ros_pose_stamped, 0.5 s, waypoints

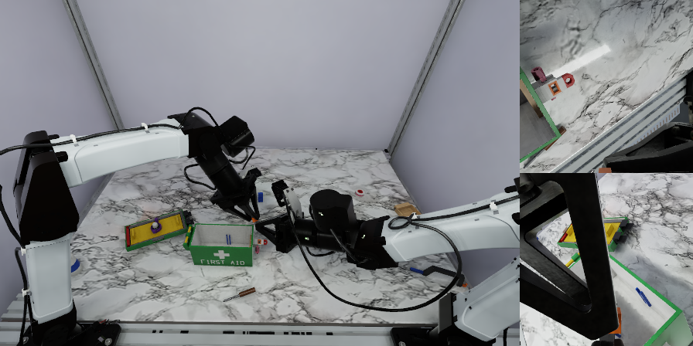R 200 -8 160, 39 85 -34, 72 -52 -46, 7. L 218 14 178, -21 -51 -83, -24 -80 55, 22. Camera -175 -1 643, 76 0 -65, 1 -100 1
right_pose: {position: {x: 0.2001, y: -0.0077, z: 0.1604}, orientation: {x: -0.780, y: -0.252, z: -0.389, w: 0.421}}
right_gripper: {position: 0.0070}
left_pose: {position: {x: 0.2180, y: 0.0141, z: 0.1781}, orientation: {x: 0.947, y: -0.146, z: -0.065, w: 0.280}}
left_gripper: {position: 0.0217}

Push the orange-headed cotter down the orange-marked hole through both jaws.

right_pose: {position: {x: 0.1999, y: -0.0081, z: 0.1598}, orientation: {x: -0.783, y: -0.246, z: -0.389, w: 0.419}}
right_gripper: {position: 0.0000}
left_pose: {position: {x: 0.2180, y: 0.0147, z: 0.1782}, orientation: {x: 0.947, y: -0.147, z: -0.068, w: 0.277}}
left_gripper: {position: 0.0000}
